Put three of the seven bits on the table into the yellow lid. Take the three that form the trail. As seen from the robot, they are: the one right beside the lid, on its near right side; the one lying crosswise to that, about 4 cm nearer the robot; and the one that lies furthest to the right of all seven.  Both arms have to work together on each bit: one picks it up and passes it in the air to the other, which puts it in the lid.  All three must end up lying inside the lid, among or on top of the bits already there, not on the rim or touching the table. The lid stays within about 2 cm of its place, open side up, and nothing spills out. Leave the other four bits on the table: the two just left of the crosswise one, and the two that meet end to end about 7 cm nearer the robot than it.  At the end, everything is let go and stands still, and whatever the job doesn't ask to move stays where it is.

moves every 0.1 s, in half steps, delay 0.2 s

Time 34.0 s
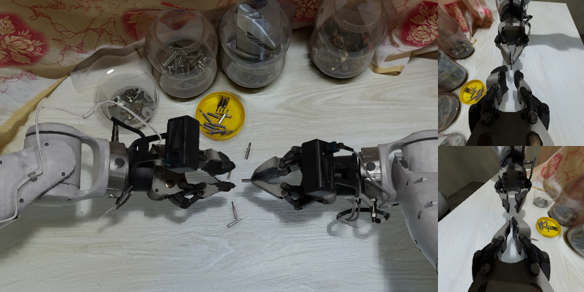C574 R511732306401517499499500600003e567668247 L506730307595531501501500400014e390678261

L503500497
L503500497
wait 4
L508502500
L514504498
L514504498
L511504501
L511506501
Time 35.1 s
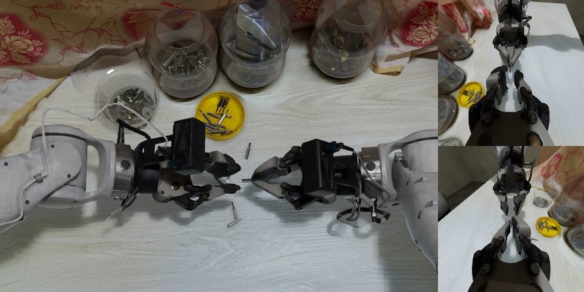C574 R511732306401517499499500600003e567668247 L508731306595530501501500400014e391679261

L511506501
L509504502
L507502502
L502500501500498500486
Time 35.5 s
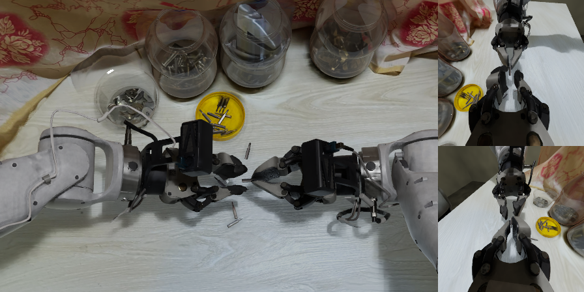C574 R511732306401517499499500600003e567668247 L510732306595530501501500400014e393680261

L501500502500498500486
L500500500500500500495
hold
hold
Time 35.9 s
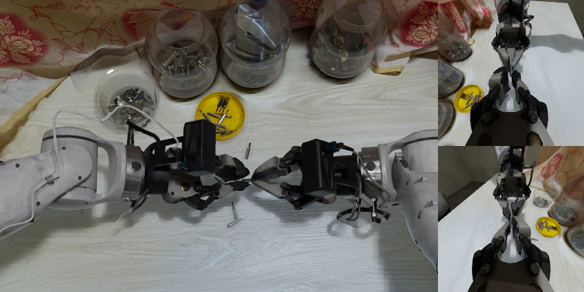C574 R511732306401517499499500600003e567668247 L511732306595531501501500400003e393680261

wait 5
R498500501500500500515
R498500501500500500515
R500500500500500500511
hold
hold
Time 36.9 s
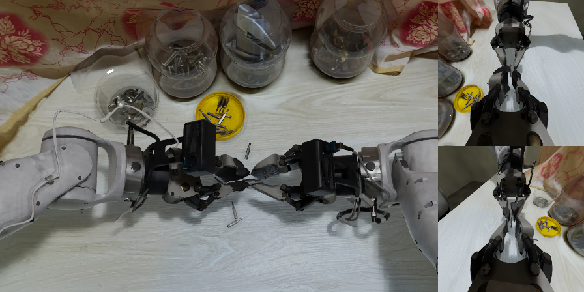C574 R511732306401517499499500600016e567668247 L511732306595531501501500400003e393680261

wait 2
R502500499 L491498506501494504497
R504498501 L485498512503488510497
R513498501495510495500 L475500532502480516497
R519500501487518491500 L469504548503474518497
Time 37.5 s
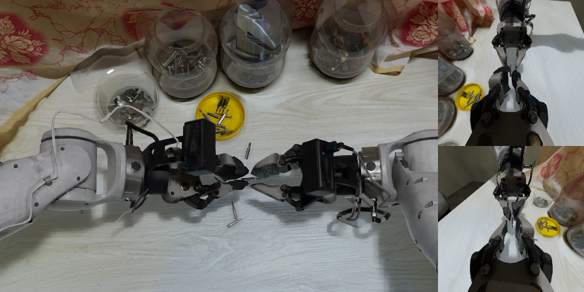C574 R511731306401516499499499600016e570666246 L509732308594534506506501400003e392679261

R525492499483524490500 L470508566505472519497
R524496496482528488500 L468518581508470521497
R523488500484530488500 L487522568505474519497
R523488502482528488500 L495526564503474520497
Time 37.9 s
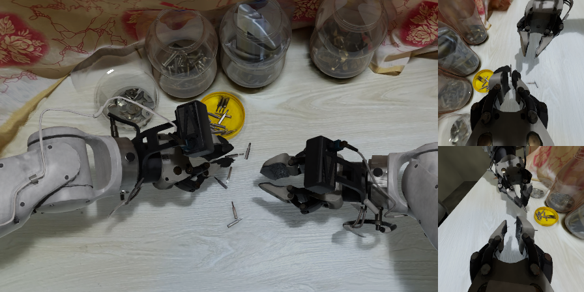C574 R515733307405526514517510598018e582658243 L503735320585547525525506403003e390679260

R521490502483528490500 L495532559505474519497
R519496501485524490500 L497532551505476517497
R514498496490516492500 L500524531503484512497
R511500503490516492500 L502522522503486512497e528518497
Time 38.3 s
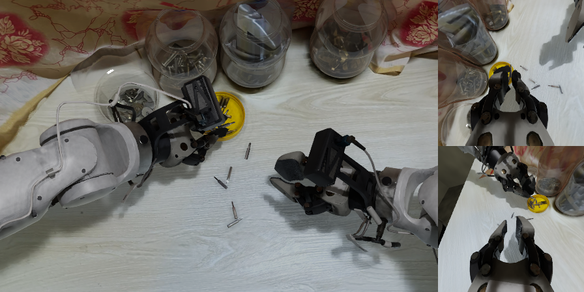C574 R520732308413538530539519590018e592649238 L502742332570558542542514410003e396681262

R512504505490518492500 L501526520502482514497e530520496
R511502503492516494500 L504522515501484510497
R508502500493510496500 L503516510502490506497
R505506503492512494500 L500514508502490508497
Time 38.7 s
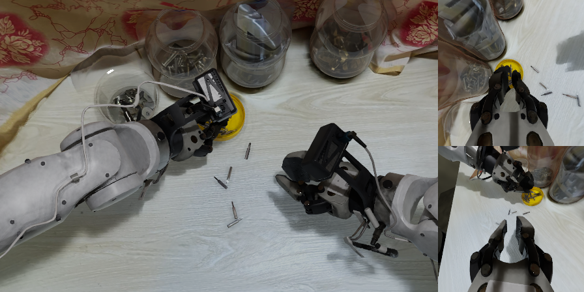C574 R522732309418544537550522584018e595646236 L502746336561562550550519415003e401684262

R502508508492514494500 L500514508503488510497
R499506504490512494500 L505512505503488510497
R502508506492514494500 L504512505503488510497
R501504502495508497500 L503508503502492506497
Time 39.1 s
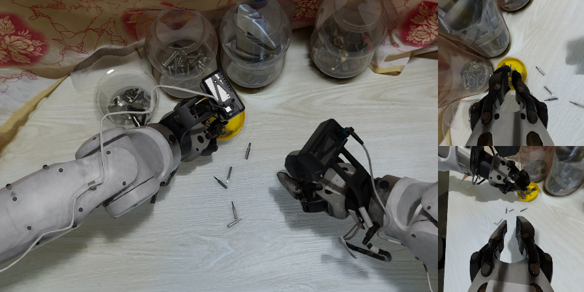C574 R523734310424550541558525577018e596644235 L502749338552565556556524420003e405685262

R498506501495508497500 L502508501500494506497
R498508507492512494500 L501508504500490508497
R495504504495506497500 L503504503501494504497
R494496502
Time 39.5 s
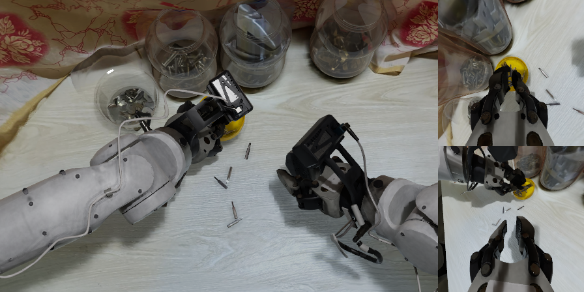C574 R523736311430555545566526571018e596643235 L502751338545567559559528424003e408686262

hold
hold
hold
R498500501497504497500 L500500500500500500514
R498500501495510495500 L500500500500500500512
